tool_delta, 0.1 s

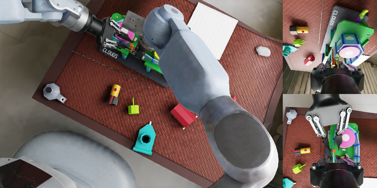R -16 982 296, -23 97 10, 41 0 91, 12. L -39 956 306, 68 71 -16, 23 0 97, 23. Camera 1118, 0 99 15, 100 0 0

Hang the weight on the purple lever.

R500500500500500500506 L498500498500500500501
